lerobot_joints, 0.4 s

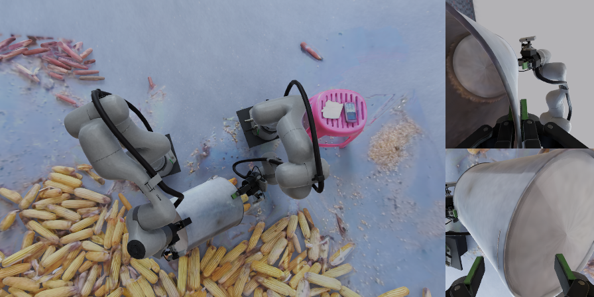R joints 15 -35 -15 -149 12 112 -7, 348 -267 415, -6 33 -94, 11 -94 -34, 86. L joints -5 59 -6 -139 -102 54 109, 310 1 251, 23 -79 58, -8 57 82, 5. Camera 307 -56 1672, -18 6 -98, 32 95 0
{"right_j1.pos": 14.9, "right_j2.pos": -34.6, "right_j3.pos": -15.2, "right_j4.pos": -149.3, "right_j5.pos": 12.0, "right_j6.pos": 112.4, "right_j7.pos": -7.3, "right_grip.pos": 100, "left_j1.pos": -5.1, "left_j2.pos": 58.5, "left_j3.pos": -6.0, "left_j4.pos": -139.2, "left_j5.pos": -102.2, "left_j6.pos": 54.1, "left_j7.pos": 109.2, "left_grip.pos": 6}

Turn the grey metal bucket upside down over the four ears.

{"right_j1.pos": 15.9, "right_j2.pos": -34.9, "right_j3.pos": -14.1, "right_j4.pos": -152.2, "right_j5.pos": 13.6, "right_j6.pos": 116.1, "right_j7.pos": -7.4, "right_grip.pos": 100, "left_j1.pos": -5.3, "left_j2.pos": 58.6, "left_j3.pos": -6.0, "left_j4.pos": -139.2, "left_j5.pos": -102.5, "left_j6.pos": 54.7, "left_j7.pos": 109.2, "left_grip.pos": 5}
